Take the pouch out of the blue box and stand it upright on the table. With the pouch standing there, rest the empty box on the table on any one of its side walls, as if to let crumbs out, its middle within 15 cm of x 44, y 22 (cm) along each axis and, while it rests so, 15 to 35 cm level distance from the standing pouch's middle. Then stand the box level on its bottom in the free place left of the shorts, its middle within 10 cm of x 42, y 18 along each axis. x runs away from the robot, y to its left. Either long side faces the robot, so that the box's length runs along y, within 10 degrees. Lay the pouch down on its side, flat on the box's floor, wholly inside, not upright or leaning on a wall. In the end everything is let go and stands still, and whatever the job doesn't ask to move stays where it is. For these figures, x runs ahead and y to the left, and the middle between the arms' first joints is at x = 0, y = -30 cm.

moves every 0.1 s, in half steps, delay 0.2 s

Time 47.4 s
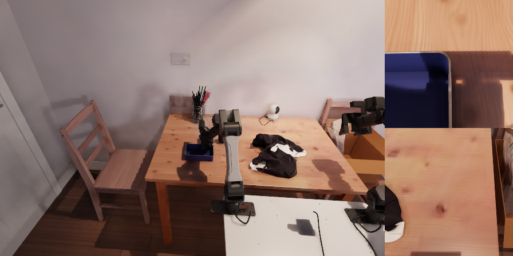C533 R702651474505569572600499494074 L513704510426568503506503600030

L549370499502512501540
L562380496503526504531
L562400494506538505510
L556432489506548507500
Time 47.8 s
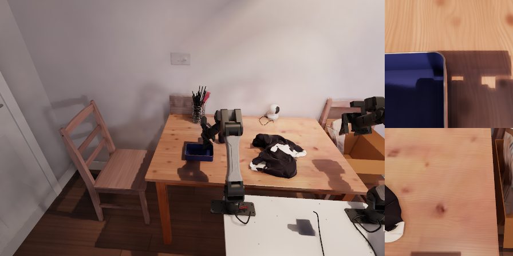C533 R702651474505569572600499494074 L518696511427568505509502600069

L550462493503552508500
L549472508506554510500
L552470522512558508500
L556462526516560508500
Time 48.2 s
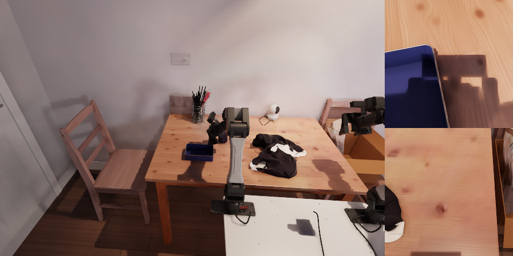C533 R702651474505569572600499494074 L527689508429567521530503595074

L557454529518560509500
L558452532518560509500
L561454531518560509500
L561458526516560508500
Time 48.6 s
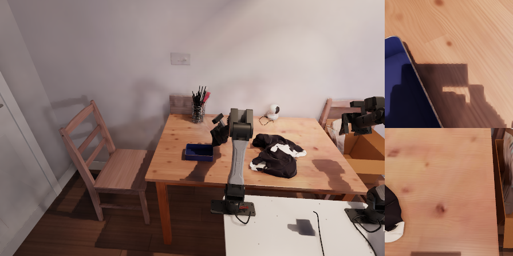C533 R702651474505569572600499494074 L535690507436565540555502584074

L560458524516560508500
L558458523516558508500
L554458521516554508500
L546458519514544507500
